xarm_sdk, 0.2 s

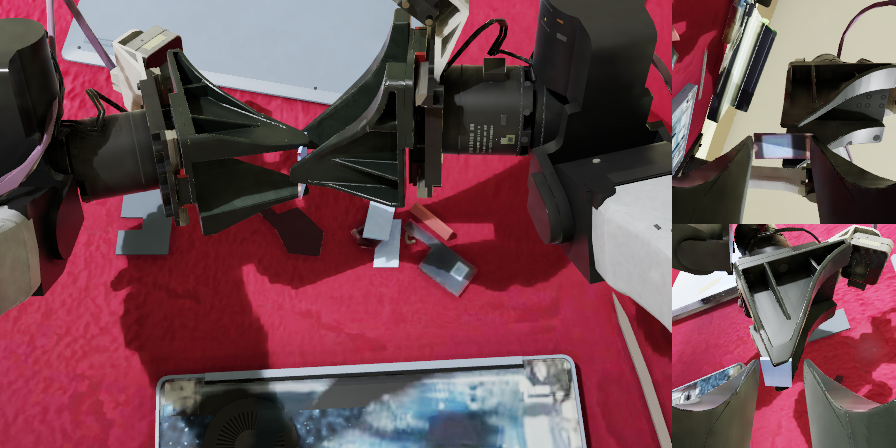R 418 43 148, 7 99 -9, 90 -10 -42, 32. L 417 60 133, 25 -96 -15, 40 -3 92, 42. Camera 158 12 702, 35 2 -94, 1 -100 -2
right.set_servo_cartesian([417.8, 42.7, 148.4, -101.8, -64.5, 6.5])
right.set_gripper_position(317)
left.set_servo_cartesian([417.0, 59.6, 132.6, 99.0, 22.0, 18.1])
left.set_gripper_position(409)

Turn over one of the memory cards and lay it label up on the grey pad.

right.set_servo_cartesian([418.3, 41.8, 153.3, -102.2, -66.0, 5.9])
right.set_gripper_position(318)
left.set_servo_cartesian([415.3, 60.7, 132.6, 99.3, 22.4, 18.6])
left.set_gripper_position(295)
